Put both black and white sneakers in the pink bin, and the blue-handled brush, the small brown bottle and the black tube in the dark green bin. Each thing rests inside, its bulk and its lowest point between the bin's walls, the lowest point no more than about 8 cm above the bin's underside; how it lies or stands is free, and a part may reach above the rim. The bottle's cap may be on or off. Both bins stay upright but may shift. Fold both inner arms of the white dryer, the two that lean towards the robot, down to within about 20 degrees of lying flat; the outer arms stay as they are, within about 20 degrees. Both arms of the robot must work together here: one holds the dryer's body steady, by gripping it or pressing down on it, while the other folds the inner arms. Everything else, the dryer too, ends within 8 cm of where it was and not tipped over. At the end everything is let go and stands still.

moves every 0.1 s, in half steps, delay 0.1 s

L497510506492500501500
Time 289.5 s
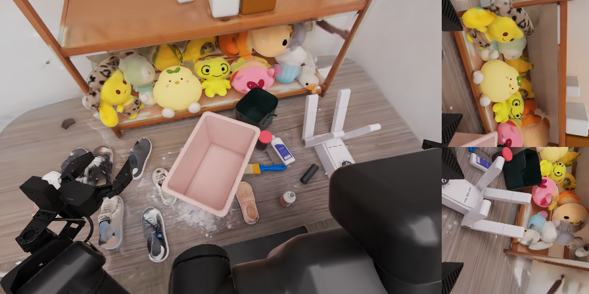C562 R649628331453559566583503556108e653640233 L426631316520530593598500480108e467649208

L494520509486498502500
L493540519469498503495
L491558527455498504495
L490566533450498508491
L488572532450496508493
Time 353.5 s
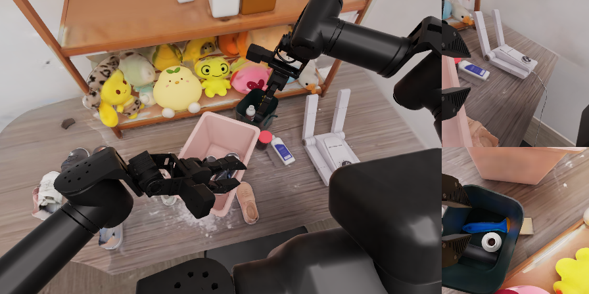C562 R540659375480598492533515593040e606578329 L516634300576558529468572439044e422581217

R500600498506496456500
R497616491503496470500
R501614494502498488500
R510598500
R503582494
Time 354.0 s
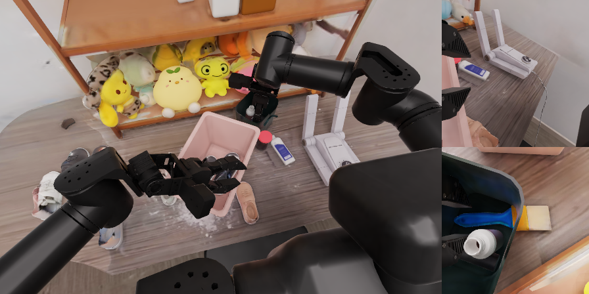C562 R539682375501600495533504594040e587587325 L516634300576558529468572439044e422581217

R503558496
R500542490
R497522493496502501460
R499514492496502499460
R503516492498500498468
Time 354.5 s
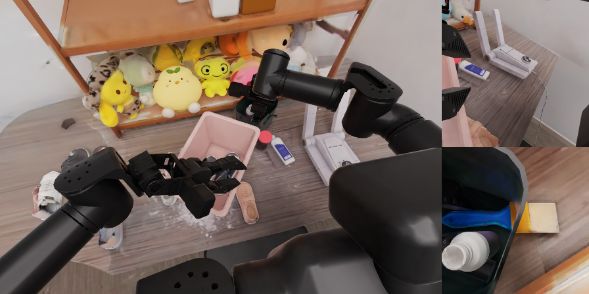C562 R538690375499600495533505594024e585595323 L516634300576558529468572439044e422581217

R500500500500500500485
R500500500
hold
hold
hold
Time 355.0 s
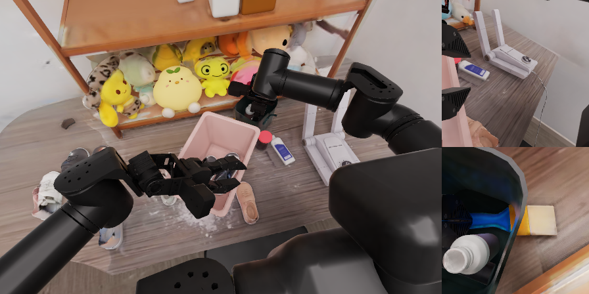C562 R538690376499600495533506594000e585596323 L516634300576558529468572439044e422581217

hold
R502502500500500498540
R502502500500500498540
R499502496500500500537
R499502496500500500518
R498500500500500500507
hold
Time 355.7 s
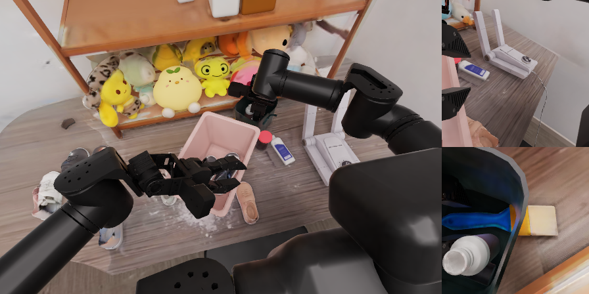C562 R538690375499600495533505594041e585596323 L516634300576558529468572439044e422581217

hold
hold
hold
R497500504500498502500
R495502507499496506500
R499506506
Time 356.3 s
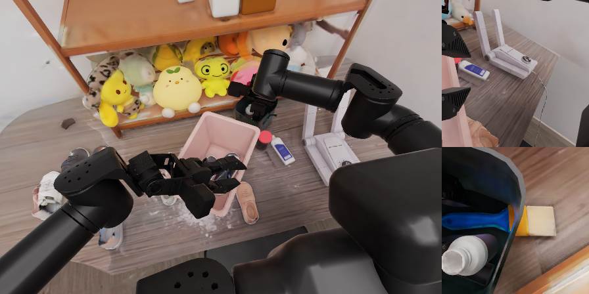C562 R537690376498600494532506595042e585596323 L516634300576558529468572439044e422581217

R504508503
R500508500
R502508500
R502508500
R502508500
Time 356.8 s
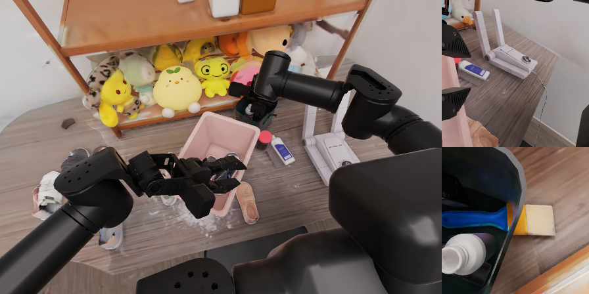C562 R537692376497600494531507595042e586597323 L516634300576558529468572439044e422581217

R502504502
hold
hold
hold
hold
R502500500500500500460
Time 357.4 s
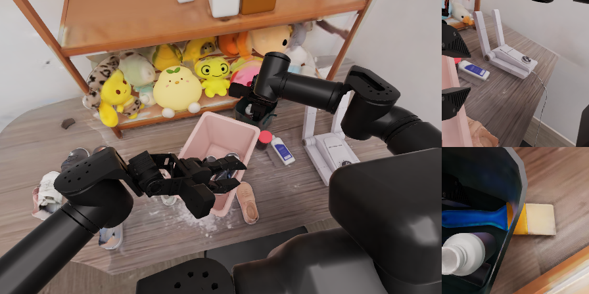C562 R537693376497600494531507595042e586597323 L516634300576558529468572439044e422581217

R500500500500500500460
R500500500500500500466
R500500500500500500470
R500500500500500500470
R500500500500500500470
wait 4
R500482500502500502490
R500464500503500505490
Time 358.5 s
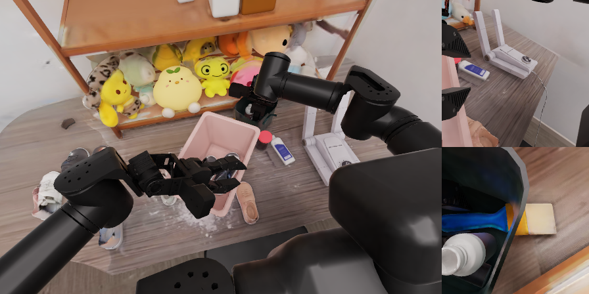C562 R538693376497600494531506595030e586597323 L516634300576558529468572439044e422581217

R497458504503500507490
R493462503
R496478501
R496490499
hold
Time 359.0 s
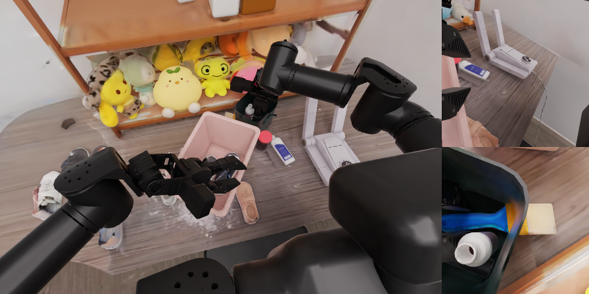C562 R537686377494600496531506595030e591594326 L516634300576558529468572439044e422581217

hold
hold
R500480500501502504490
R500460500501502506490
R500420502504500513490
R497388504505500515490
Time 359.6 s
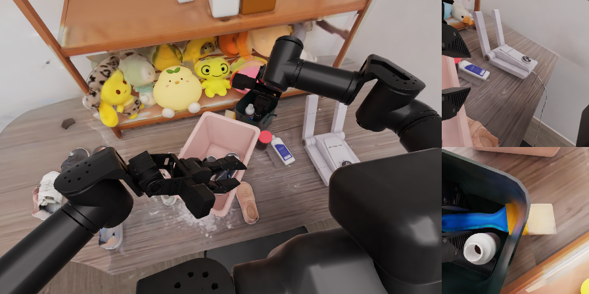C562 R538680376491600496532506595030e596592327 L516634300576558529468572439044e422581217

R497376506507502517490
R495380505507500517490
R507406485508506514490
R519428471508514510490
R528446456507518509490
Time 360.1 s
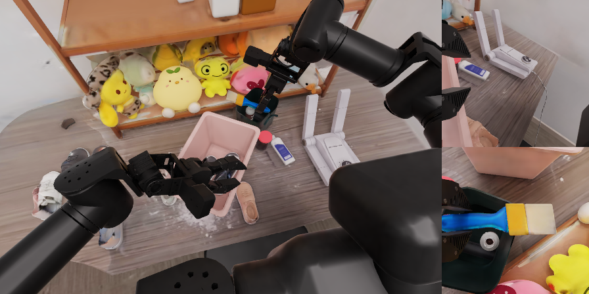C562 R538655374479598503535505594030e611584329 L516634300576558529468572439044e422581217

R536450456509524508490
R547458437509530508490e604484487
R557464418507534507490e628478475
R579486398500544502490e640480465
R591508382490550498490e637494457
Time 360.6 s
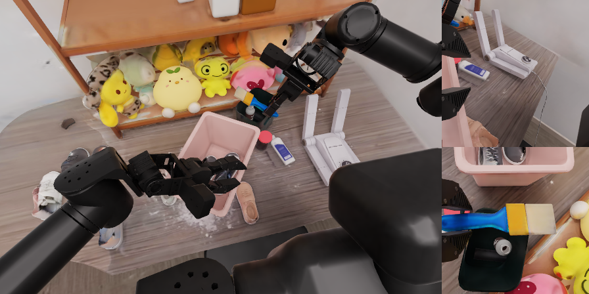C562 R544646362473595513551503586030e628581327 L516634300576558529468572439044e422581217

R593534374485548495490e622514450
R577546381485542495490
R556556386485536495490
R546566388485534495490
R533578390485528493490
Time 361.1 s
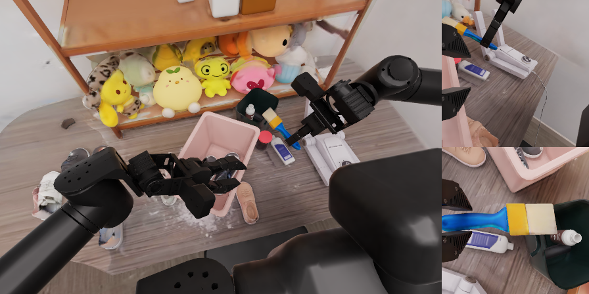C562 R562654334481597512581509558030e653585317 L516634300576558529468572439044e422581217

R524586395485524491490
R514594397485522491490
R509598398485520491490
R507594402485518491490
R508590406485518491490
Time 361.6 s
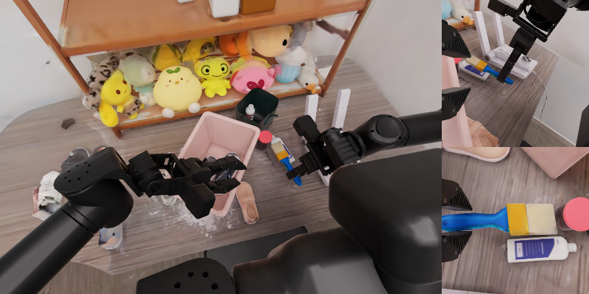C562 R566676311489599505593508537030e656598312 L516634300576558529468572439044e422581217

R506578430489512492490
R505568448493506495490
R502550476496504497490
R500536486
R498518498500500500524
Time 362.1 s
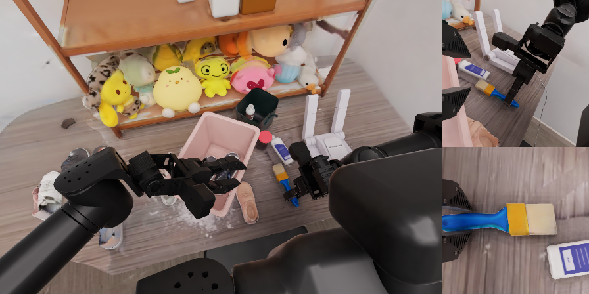C562 R567692299494600500596506528030e653608311 L516634300576558529468572439044e422581217

R500508498500500500524e495494505
R500502500500500500522e497492506
R500500502500500500510
hold
hold
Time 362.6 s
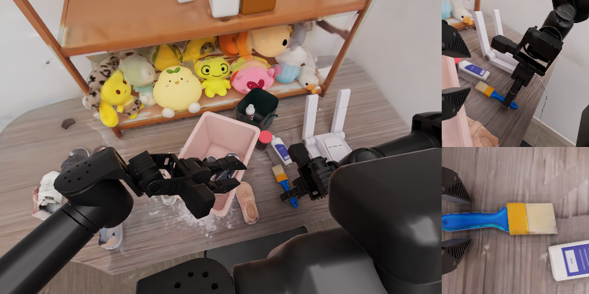C562 R568694299494600500596506528053e651608312 L516634300576558529468572439044e422581217

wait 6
R499498508492498497500
R495496517483498491500
R486492546472498485500
R484490560463494481500
R482492570467496482500
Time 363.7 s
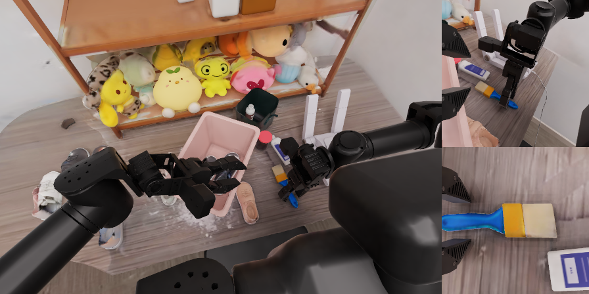C562 R567693301503598481595503530053e645606316 L516634300576558529468572439044e422581217

R485496560471498483500
R489500539480498488500e439488526
R493504527489500494500e458488517
R500502512496500497460
R501502506500500498460
